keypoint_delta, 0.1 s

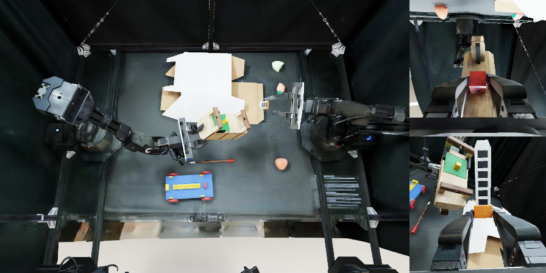R 206 776 355, -99 7 8, 4 -45 89, 28. L 19 855 278, 97 7 21, -22 0 98, 22. Camera 1022, 0 95 30, 100 0 0

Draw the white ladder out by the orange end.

R509532487517559509512573505 L500500500505500478495500522
